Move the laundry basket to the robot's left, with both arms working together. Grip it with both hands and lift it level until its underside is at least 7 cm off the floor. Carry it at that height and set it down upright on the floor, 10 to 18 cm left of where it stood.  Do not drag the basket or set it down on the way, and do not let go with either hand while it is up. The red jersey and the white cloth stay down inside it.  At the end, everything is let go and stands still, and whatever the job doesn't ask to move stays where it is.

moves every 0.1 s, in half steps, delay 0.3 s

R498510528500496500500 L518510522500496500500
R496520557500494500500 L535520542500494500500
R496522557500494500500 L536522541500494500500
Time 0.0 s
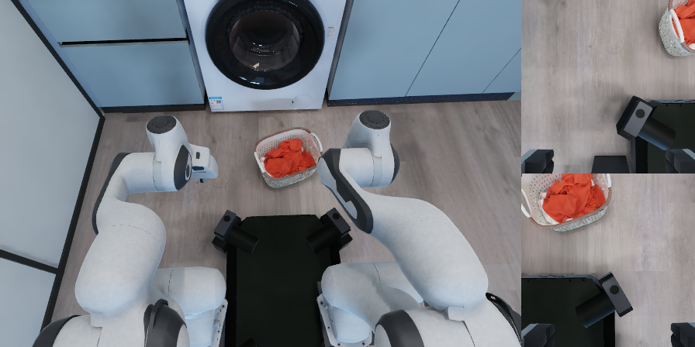C561 R559713366500600501600500502078e562627251 L434713363499600499600501501079e439627248

R496534574496490501500 L551532554497492500500
R495542587493488500500 L560540563496488498500
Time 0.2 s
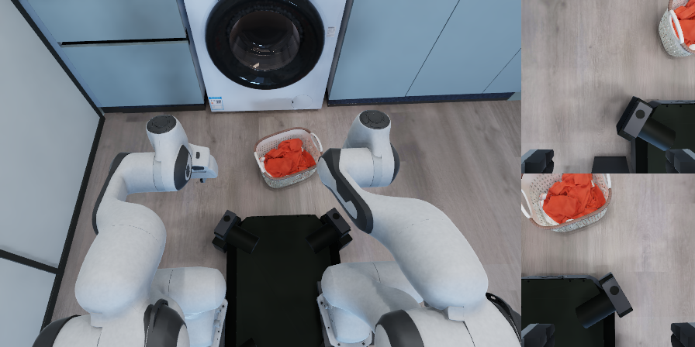C561 R558713369500600503600500503078e562627252 L435713365498600501600502502079e439626250

R496548601493486500500 L568544575495486496500
R497542588493488500500 L558540564495490496500
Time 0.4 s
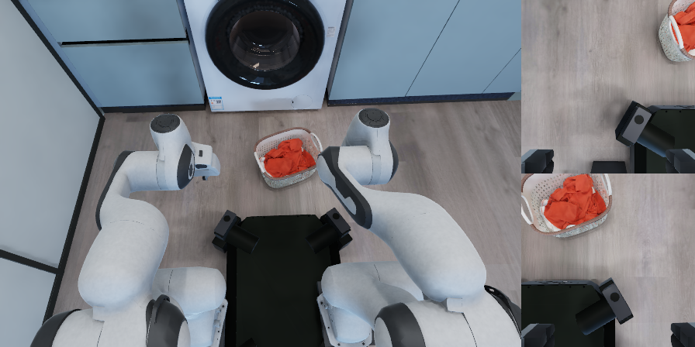C561 R558714373500600504600500504078e562625257 L437715368498600502600502504079e439625253

R496546591493486500500 L559542566493490497500
R497546593494486499500 L560544568495488496500
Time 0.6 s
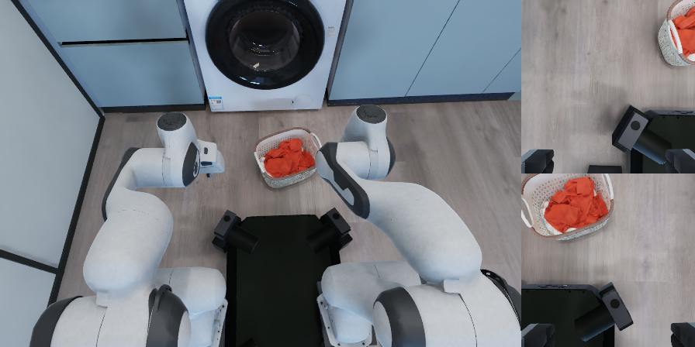C561 R558717378500600503600500506078e562623265 L441717372498600502600502506079e439623259

R498548600497486500500 L567546573495486496500
R498540583497488500500 L557540560495488496500
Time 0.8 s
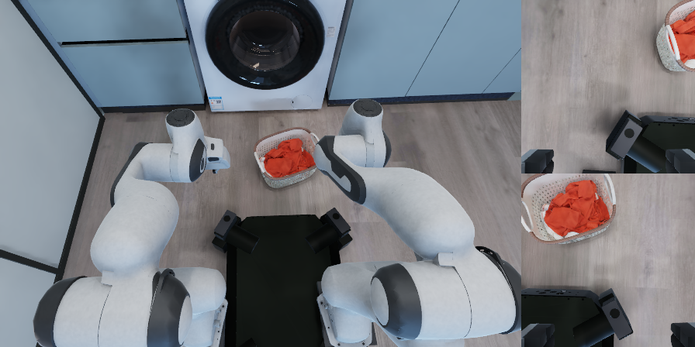C561 R557719382500600502600500508078e562622271 L443719375498600501600502508079e439622264

R499544584496488498500 L558542561495488496500
R498546590494486499500 L561546565497488495500
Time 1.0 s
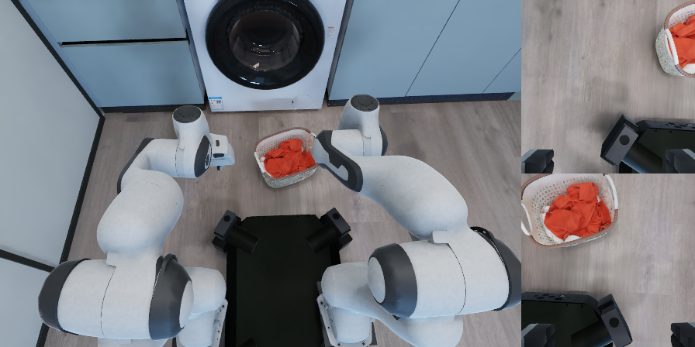C561 R557721390500600502599500511078e562621280 L448722381498600501599502511079e440621271

R498550597497484500500 L567548570498486497500
R499544582497486500500 L556542558498488497500
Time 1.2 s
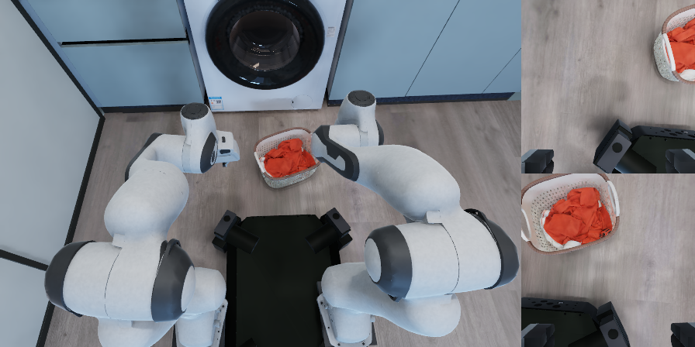C561 R557723394500600502599500512078e562621285 L450723383498600501599502512079e440621276

R499550584497488500500 L557546560496490498500
R497552588497486500500 L557550563496488498500
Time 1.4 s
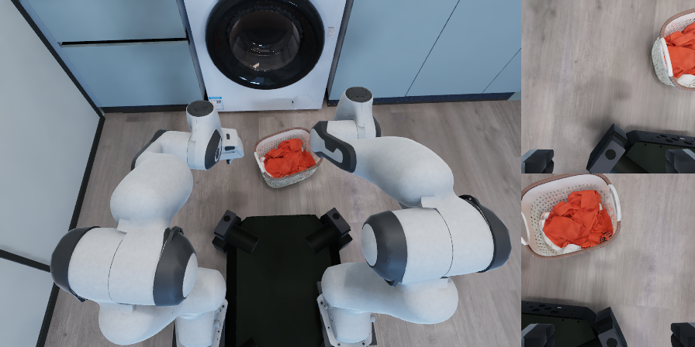C561 R556726401500600502599500515078e561621293 L455726389499600501599501516079e440621283

R498554597497486500500 L560554568497488500500
R498548583497488500500 L551548557497490500500
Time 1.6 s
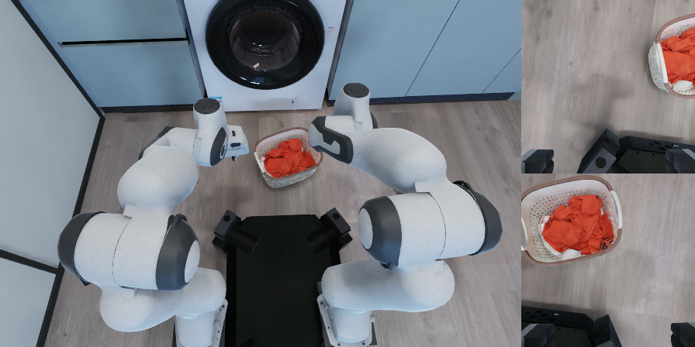C561 R556729406500600502598500517078e561622299 L458729392499600501598500518079e441621289

R499554584497488500500 L550552560498490501500
R498558587497486500500 L550556563498490501500
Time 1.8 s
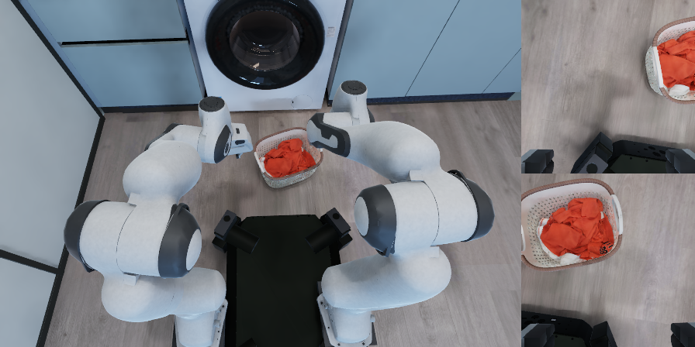C561 R556730410500600502598500519078e561623304 L461731395500600501598500520079e441622293

R496562594499486498500 L556560568500488503500
R497552578499488498500 L548552557497492502500
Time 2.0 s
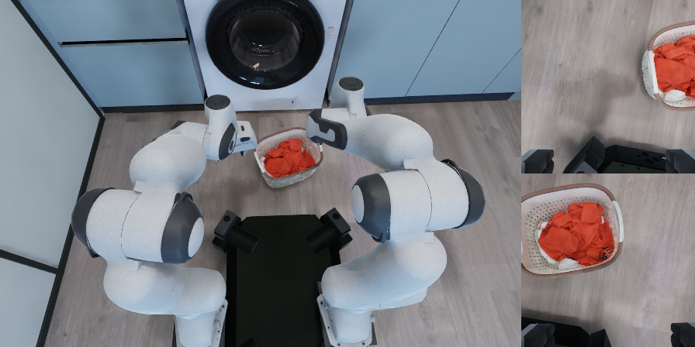C561 R555734416500600501598500522078e560626312 L465734400501600500597499523079e441623300

R496558581499488498500 L551558557497492502500
R498562583499486498500 L550562560498490501500
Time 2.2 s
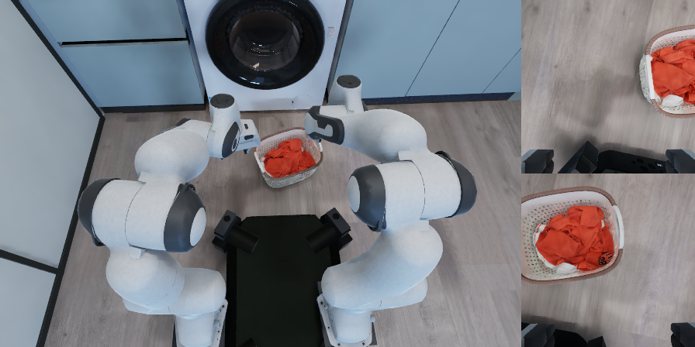C561 R555737422500600501597500524078e560628317 L468737404501600501597499526079e442625305

R498566590500484500500 L554566565500488503500
R497558576500486500500 L544558555500490503500
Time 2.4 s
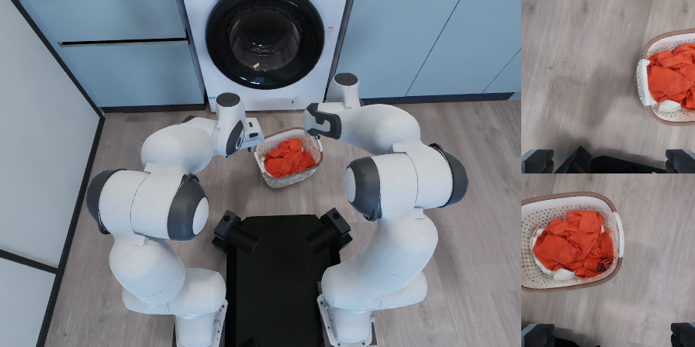C561 R555740425500600501597500525078e560630321 L471740406501600500596499527079e442626309

R497566576499486498500 L544564555500490503500
R497572576499486498500 L542570556500490503500
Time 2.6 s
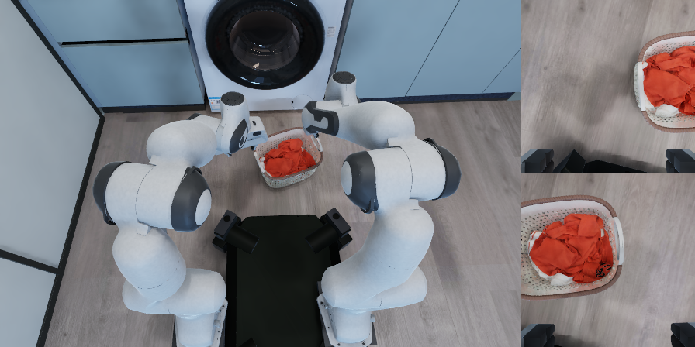C561 R554744431500600501596500529078e559634328 L475744411501600500595499530079e443629316

R496578581500486500500 L543578557500488503500
R497566568500488500500 L535566549500490503500
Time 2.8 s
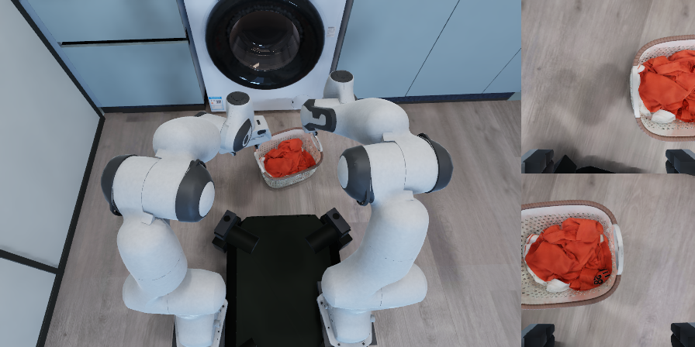C561 R554747436500600500595500531078e559637333 L478748414501600500595499532079e444632321

R498576566500490500500 L532576546500494503500
R499578560500492500500 L529578544
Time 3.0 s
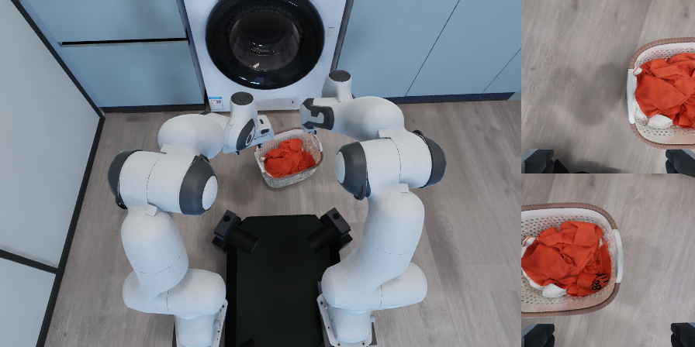C561 R554752440500600500594500533078e559641337 L481752417501600500594499535079e445635325

R498578556500492500500 L526578540
R499574550500492500500 L524574537502496503500
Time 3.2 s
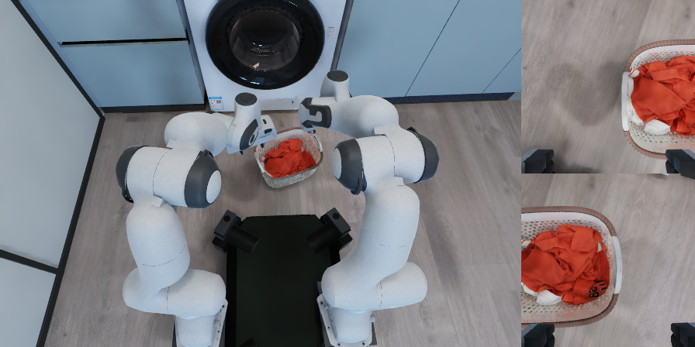C561 R554755443500600500594500534078e559644340 L482755419501600499593499536079e446637329

R499558540500492500500 L518558529
R500552532500494500500 L513550522
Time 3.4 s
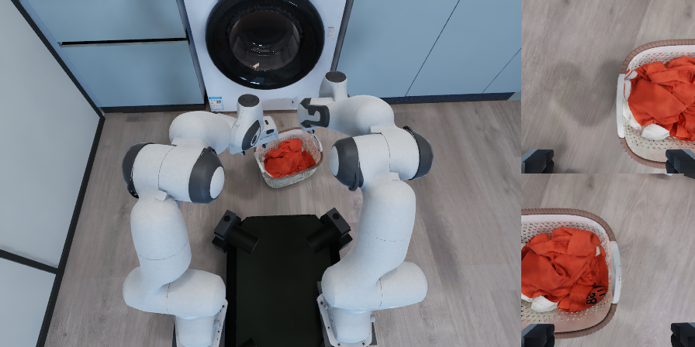C561 R554761447500600500594500535078e559649345 L484761422501600499593499536079e447641333

R500544524 L510542517
R500538520 L508538514
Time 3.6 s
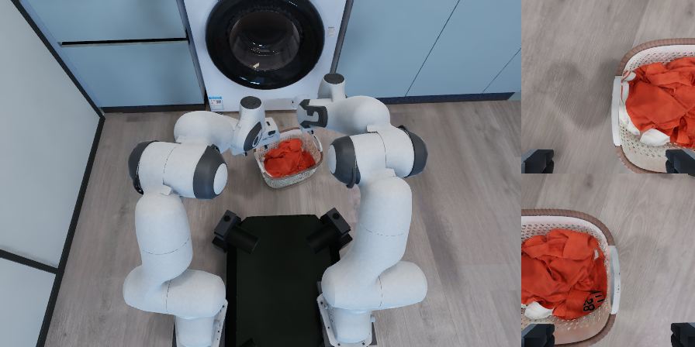C561 R554765449500600499594500535078e558652348 L486765423502600499593499537079e448644336

R500536517 L506536513
R500534514 L505534511
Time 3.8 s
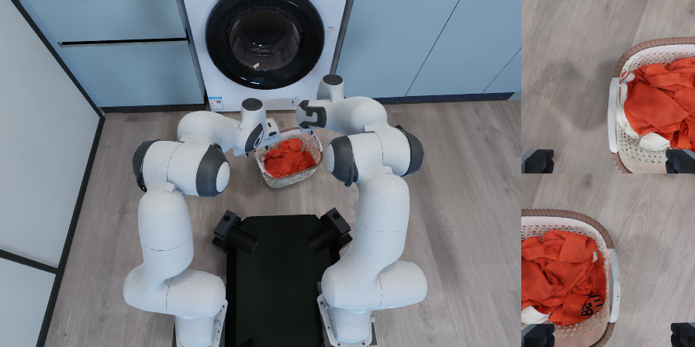C561 R554767450500600499594500535078e558654349 L486767424502600499593499537079e449645337

R500534514 L505534511
R500534514 L505534511
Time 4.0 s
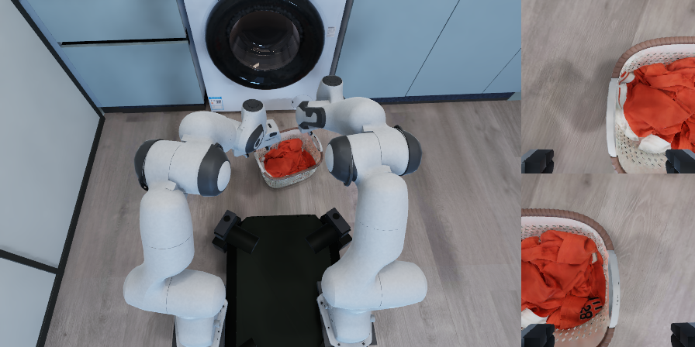C561 R553769451500600499594500535078e558655350 L486769424502600500593499537079e449647338

R500534514 L505534511
R499528513 L504528509
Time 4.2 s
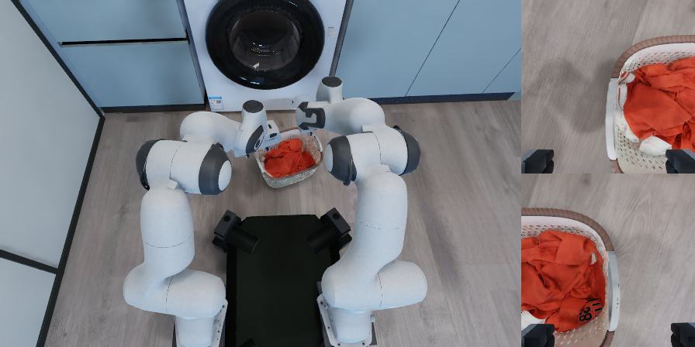C561 R553770451500600499594500535078e558656351 L486770424502600500593499537079e449647339

R501522512 L504522509
R501518512 L503518508
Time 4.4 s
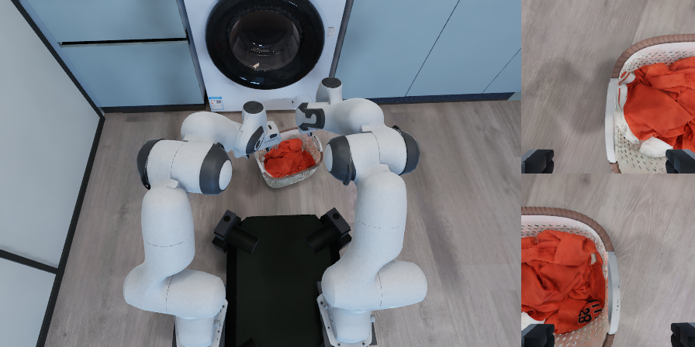C561 R553772451500600499594500535078e558657351 L487772425502600500593499537079e449648340

R500514510 L503514508
R500514510 L505514507
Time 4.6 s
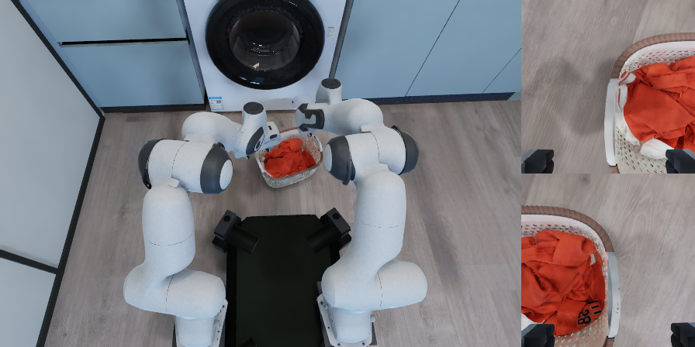C561 R553772451500600499594500535078e558657352 L487772425502600499593499537079e449649340

R501514509 L505514507
R502512506 L503514505
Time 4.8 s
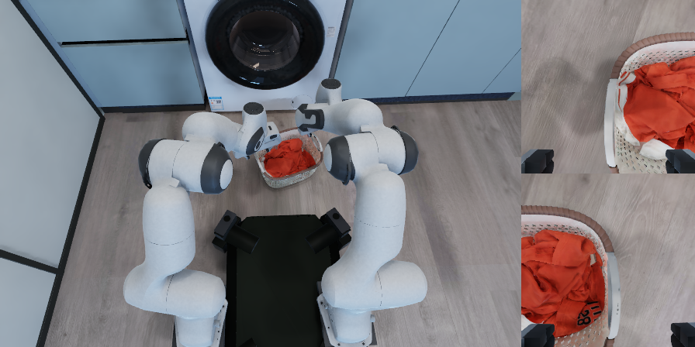C561 R553772451500600499594500535078e558658352 L487772425502600499593499537079e450649340

R503508505 L503512505
R504502502 L501506504
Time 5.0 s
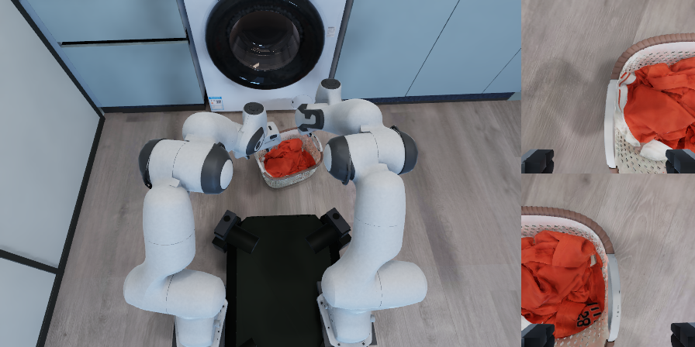C561 R553773452500600500593500537078e558659352 L487773425500600500593500537079e450649341

hold
R499496498
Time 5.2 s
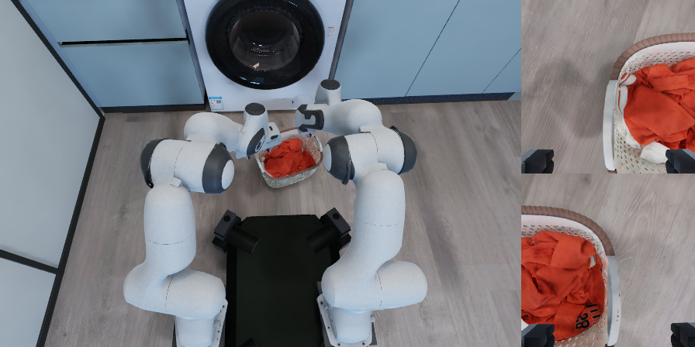C561 R553775453500600500593500537078e559660353 L487774425500600500593500537079e451650341

R498496497 L499496498
R498496497 L498496497
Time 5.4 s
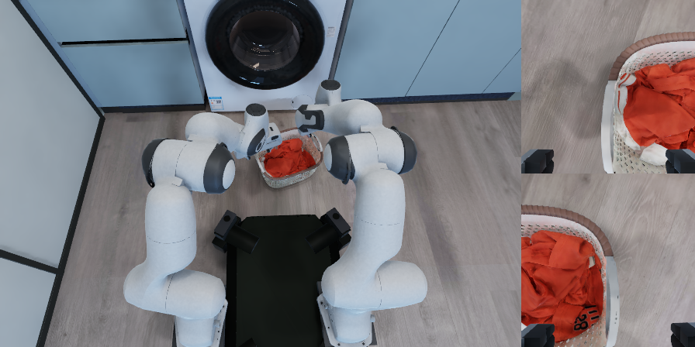C561 R554775453500600500593500537078e559660353 L487775426500600500593500537079e451651341

R499496496 L499498496
R500496497 L499498496
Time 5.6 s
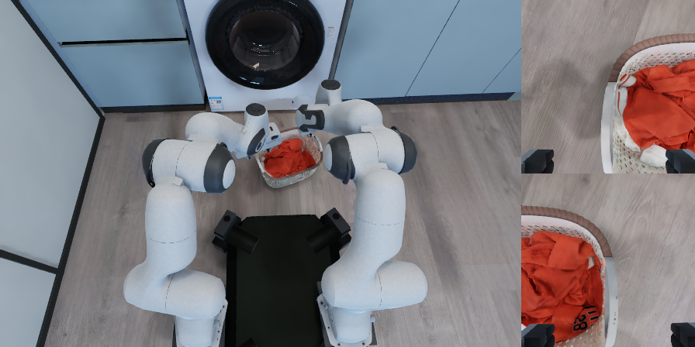C561 R554775453500600500593500537078e559660353 L487775426500600500593500537079e451651342

R500496497 L499498496
R500496497 L499498496
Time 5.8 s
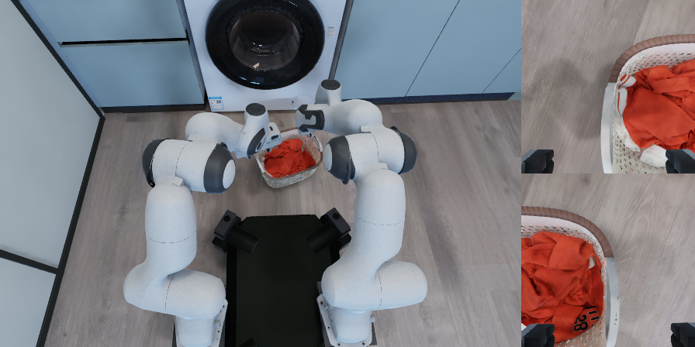C561 R553775453500600500593500537078e559660353 L487775426500600500593500537079e451651342

R500496497 L499498496
R500496497 L499498496
R503520498 L498520497
R506542498 L497544495
R506544498 L498544497
R507558500 L499556498
R506560501 L498556501
R505558504 L501552504
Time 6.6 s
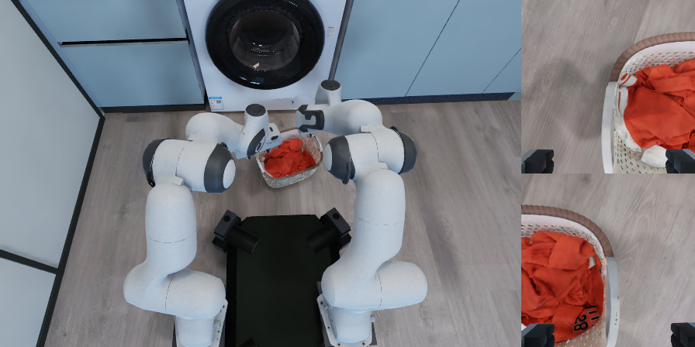C561 R554776452500600499593500537078e559661354 L487777425500600500593500537079e451652342

R505550507 L502544506
R504542509502500499495 L503538508500500500495
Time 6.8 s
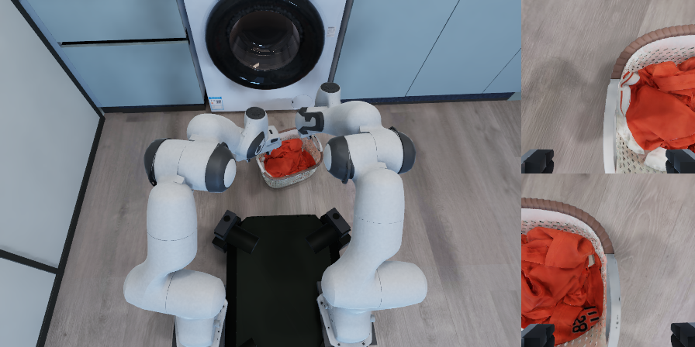C561 R554781452500600499593500537078e559663355 L487782425500600500593500537079e451654344

R504536512502500499495 L504530512500500500495
R504534512503500500495 L505528514500500500495
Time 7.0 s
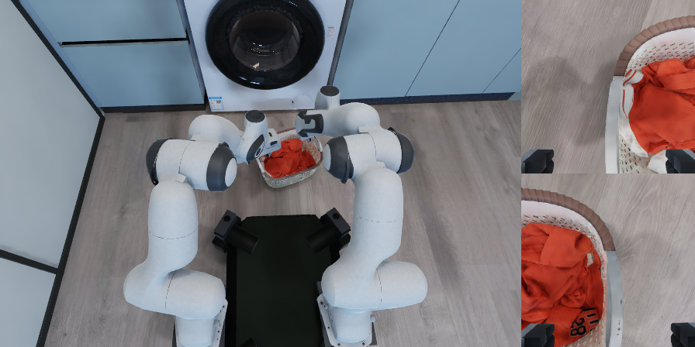C561 R554784451500600499593501537076e559664356 L486785424500600499593500537076e451655345

R504532512 L503528515
R504528512 L503524515
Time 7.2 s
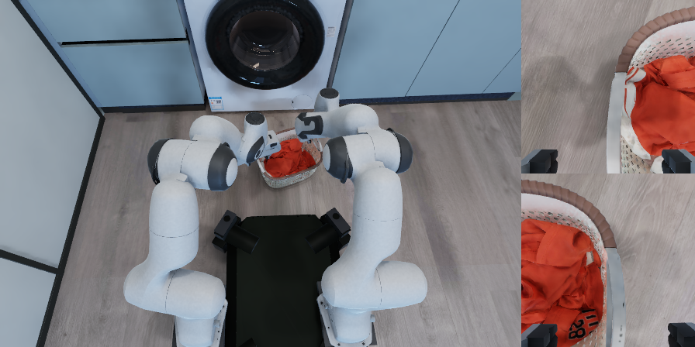C561 R554785451500600499593500537070e559665356 L486786424500600499593500537071e452656346

R504528512502500499495 L504524512503500500495
R504530512502500499495 L504526512503500500495
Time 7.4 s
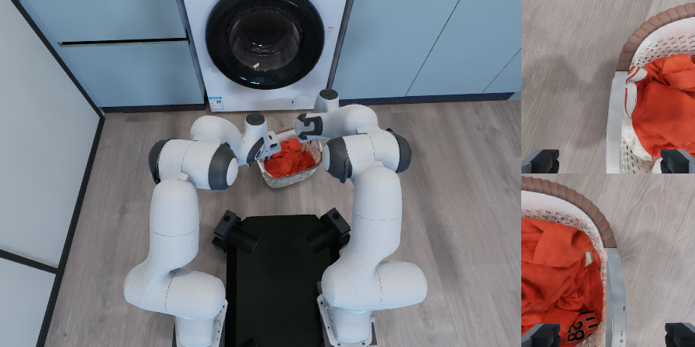C561 R554786451500600499593500537071e559666356 L486787424500600499593501537064e452657346

R503526510502500499495 L504520512503500500495
R503522510502502499495 L504516512502500499495
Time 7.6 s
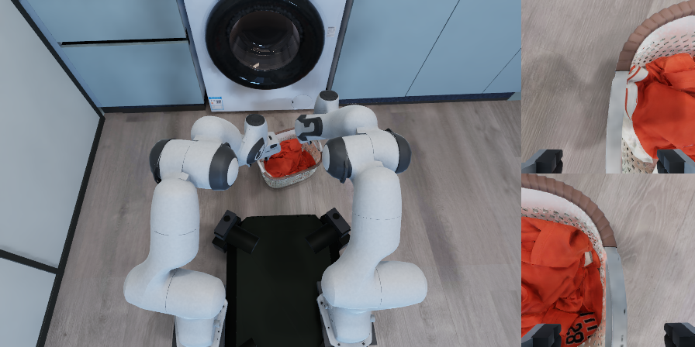C561 R554788451500600499593500537064e559667357 L486789424500600499593500537059e452658347

R503518510502502499495 L504512512502500499495
R503516510502502499495 L502510513502500499495
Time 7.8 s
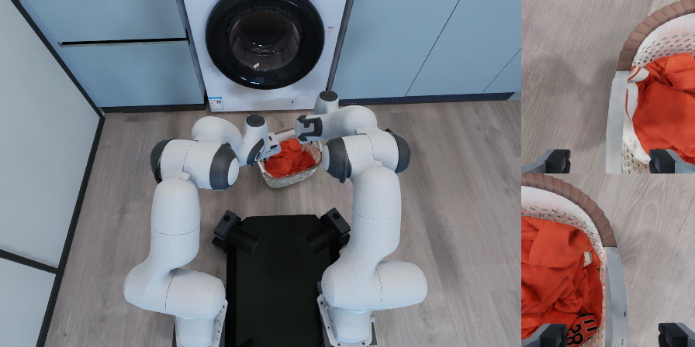C561 R554789451500600499593500537060e559667357 L486790424500600499593500537054e452659347

R503514510502502499495 L502508513502500499495
R503514510502502499495 L502510513502500499495
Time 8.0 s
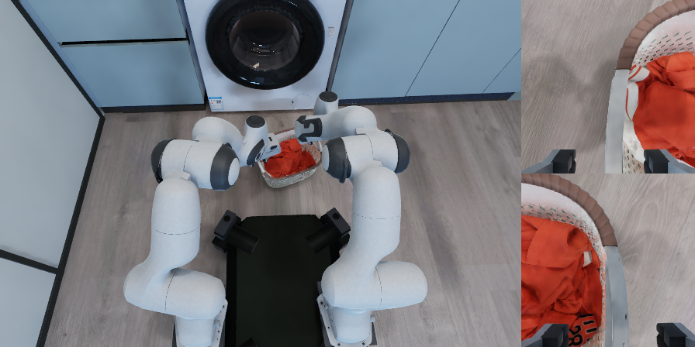C561 R554789451500600499593500537051e559668357 L486790424500600499593500537050e452659347

R503514510502502499495 L503510510500500500495
R503512508502502499495 L502508506500500500495
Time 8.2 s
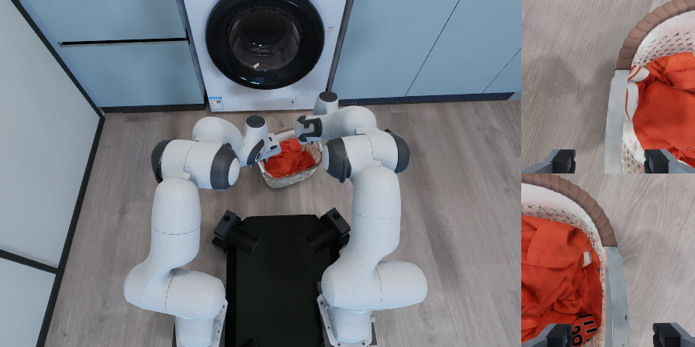C561 R554789451500600499593500537049e559668357 L487790424500600499593500537038e452659347

R501506504500500500495 L501506504500500500495
R498502501500500500495 L501500502500500500495
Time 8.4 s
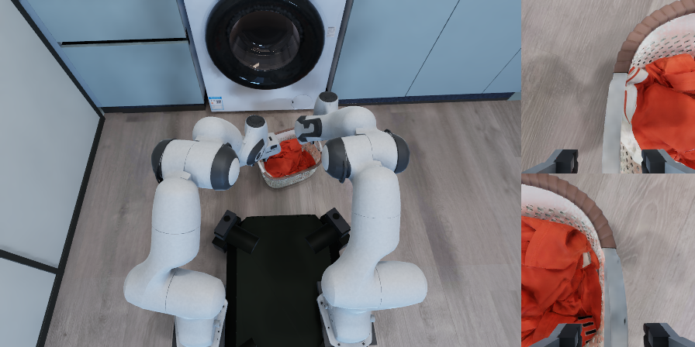C561 R554790452500600500593500537041e559669358 L487791425500600500593500537033e452660348

R497496500500500500495 L500498500500500500495
R497494500500500500495 L500496497500500500495
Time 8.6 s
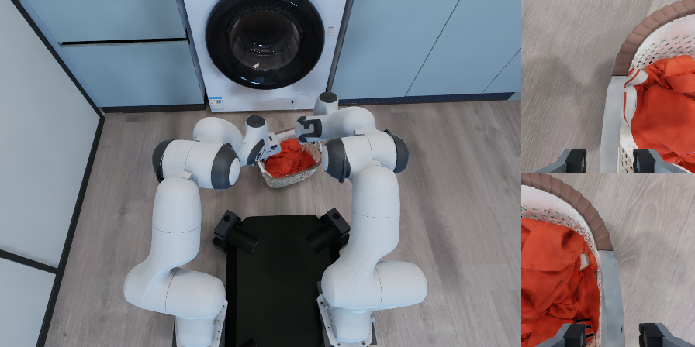C561 R555791453500600500593500537036e559670358 L487791426500600500593500537027e452661348

R498496497500500500495 L500496497500500500495
R498496497500500500495 L500496497500500500495
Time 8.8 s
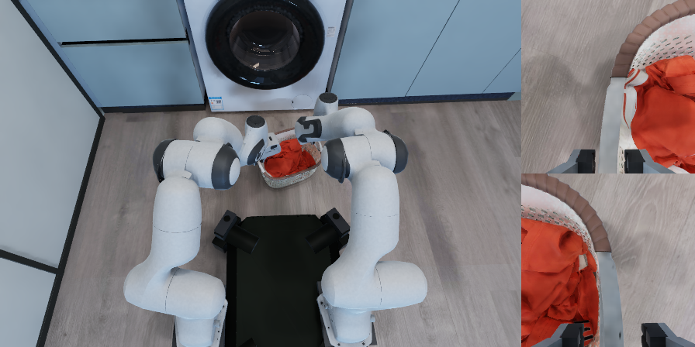C561 R555791453500600500593500537020e559670358 L487791426500600500593500537028e452661348

R499496496500500500495 L500496497500500500495
R502496496500502500495 L498498497500500500495
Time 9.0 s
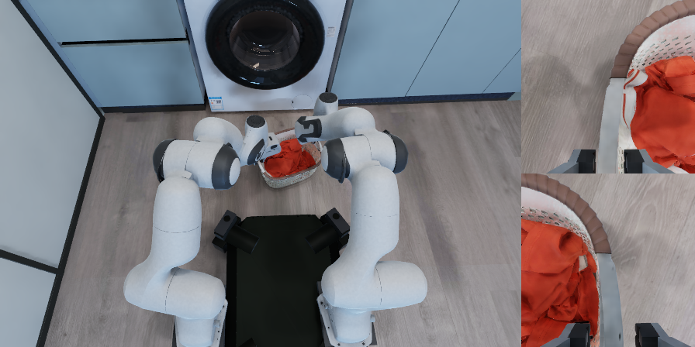C561 R554791453500600500593500537020e559670358 L487791426500600500593500537018e453661348

R502496496500502500495 L497498495498500501495
R502496496500502500495 L497498495498500501495
